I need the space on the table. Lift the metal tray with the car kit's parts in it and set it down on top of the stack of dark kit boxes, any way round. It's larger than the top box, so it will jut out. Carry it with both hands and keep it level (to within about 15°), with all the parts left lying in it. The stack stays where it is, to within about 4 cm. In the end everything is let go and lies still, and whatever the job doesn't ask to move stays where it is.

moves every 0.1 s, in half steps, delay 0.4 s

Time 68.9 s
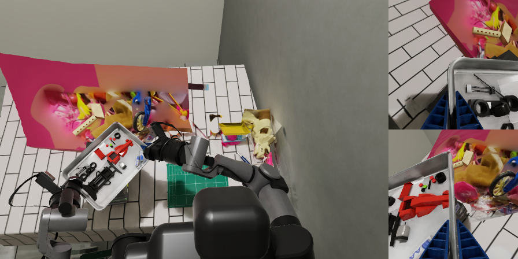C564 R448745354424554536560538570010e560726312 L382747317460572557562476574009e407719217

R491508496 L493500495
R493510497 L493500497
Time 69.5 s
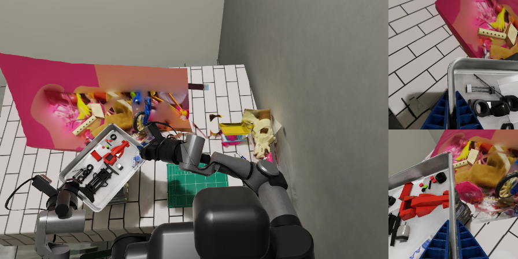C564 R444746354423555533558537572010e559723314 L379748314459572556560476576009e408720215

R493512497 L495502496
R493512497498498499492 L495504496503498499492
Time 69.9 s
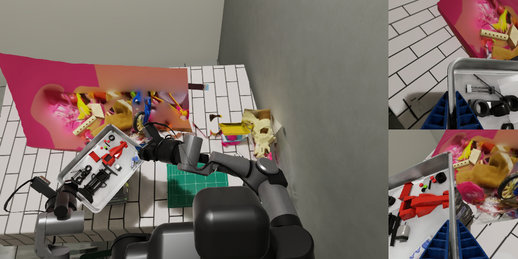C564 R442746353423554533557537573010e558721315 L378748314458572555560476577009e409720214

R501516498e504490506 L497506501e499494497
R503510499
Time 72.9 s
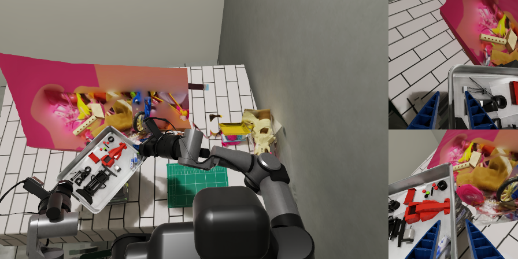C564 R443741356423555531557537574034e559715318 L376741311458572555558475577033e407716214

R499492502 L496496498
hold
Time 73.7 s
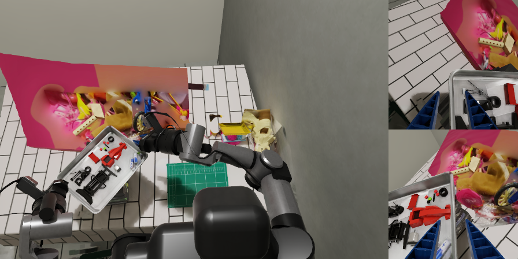C564 R444736357423555532556537574034e560712319 L375736310458572555559475577033e405714214

hold
hold
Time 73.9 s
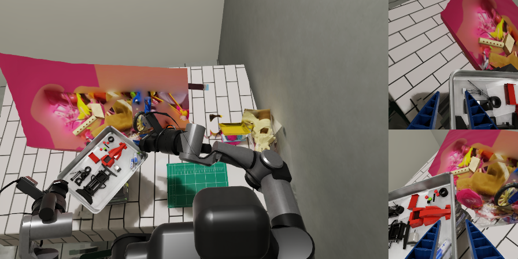C564 R444736357423555532556537574034e560712319 L375736310458572555559475577033e405714214

hold
hold
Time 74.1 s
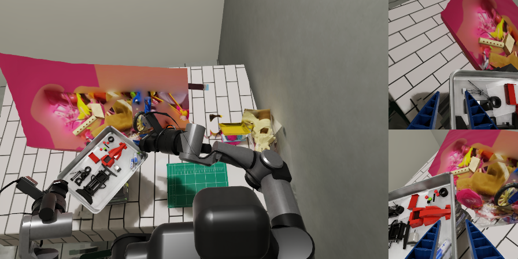C564 R444736357423555532556537574034e560712319 L375736310458572555558475577033e405714214

hold
hold
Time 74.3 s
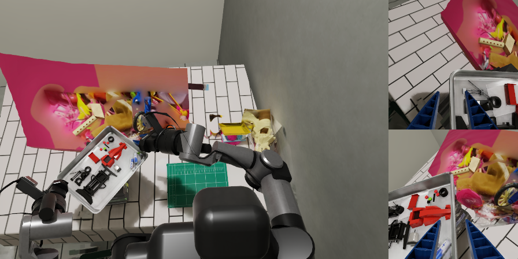C564 R444736357423555532556537574034e560712319 L375736310458572555558475577033e405714214

done
